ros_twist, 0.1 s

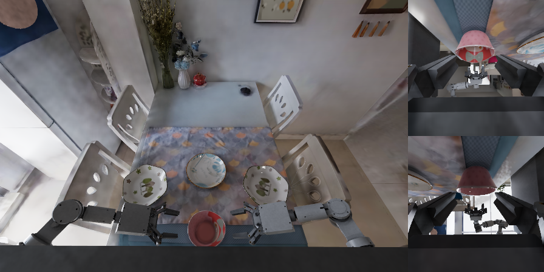R 287 -107 119, -1 87 -49, -100 -1 0, 68. L 285 109 121, 1 -87 -48, 100 1 0, 66. Base. Camera 106 -3 847, 65 1 -76, 1 -100 -1

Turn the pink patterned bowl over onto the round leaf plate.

right_twist: {linear: {x: 0.003, y: 0.005, z: -0.002}, angular: {x: 0.00, y: 0.00, z: 0.00}}
right_gripper: {position: 0.068}
left_twist: {linear: {x: 0.003, y: 0.001, z: -0.023}, angular: {x: 0.00, y: 0.00, z: 0.00}}
left_gripper: {position: 0.068}
cmd_vel: {linear: {x: 0.000, y: 0.000}, angular: {z: 0.00}}
